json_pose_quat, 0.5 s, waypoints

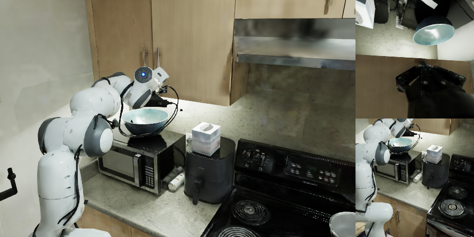R 761 163 610, 82 34 -46, -39 92 -1, 0. Camera -381 -558 965, 83 44 -35, 46 -89 0
{"arm": {"position": [0.761, 0.163, 0.610], "rotation": [0.511, -0.171, 0.837, 0.099], "gripper": 0.000}}

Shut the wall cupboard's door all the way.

{"arm": {"position": [0.773, 0.161, 0.612], "rotation": [0.507, -0.167, 0.839, 0.104]}}
